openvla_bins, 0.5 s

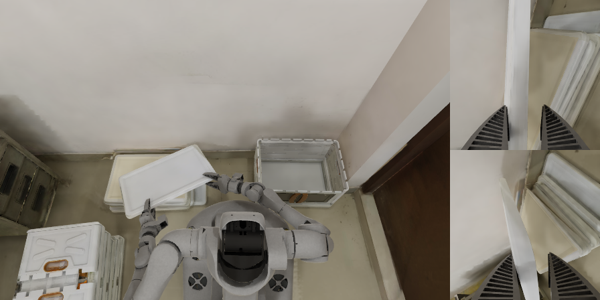R -107 165 1515, -78 -12 61, 20 88 43, 50. L -407 300 1446, -20 -44 88, 30 82 48, 52. Camera 1725, -2 -51 -86

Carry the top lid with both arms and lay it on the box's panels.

144 121 116 139 132 134 19 143 120 116 137 129 134 27
